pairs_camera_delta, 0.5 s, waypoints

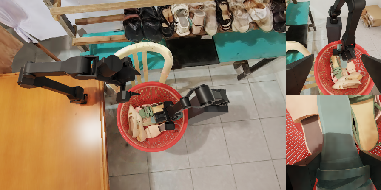R 171 151 1088, 2 25 97, -3 -97 25, 61. L -22 -48 684, 77 19 61, -2 96 -27, 86. Camera 921, -1 -27 -96

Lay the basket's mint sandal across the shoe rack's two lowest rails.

R: position x=-79 y=-55 z=-153 rotation rx=+7.6 ry=-13.3 rz=+2.3 grip=-40 | L: position x=+0 y=+0 z=+0
